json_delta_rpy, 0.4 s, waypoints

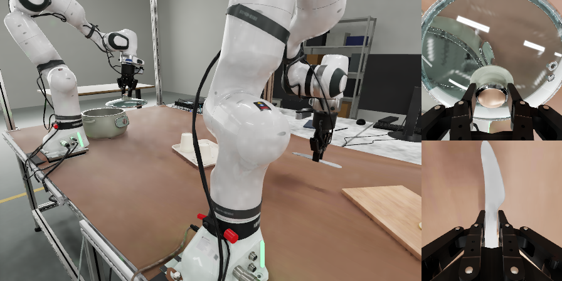R 504 -509 113, -1 2 -100, 100 -4 -2, 20. L 334 558 243, -19 -6 -98, 35 -94 -1, 41. Camera -379 -819 469, 68 66 -33, 70 -72 0

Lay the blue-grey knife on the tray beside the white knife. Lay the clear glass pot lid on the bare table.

{"right": {"position": {"x": -17.5, "y": 169.7, "z": 17.4}, "rotation": {"roll": -1.0, "pitch": -0.6, "yaw": -4.5}, "grip": 0.00}, "left": {"position": {"x": 71.7, "y": -79.7, "z": 1.4}, "rotation": {"roll": -1.2, "pitch": 0.1, "yaw": 0.5}, "grip": 0.03}}
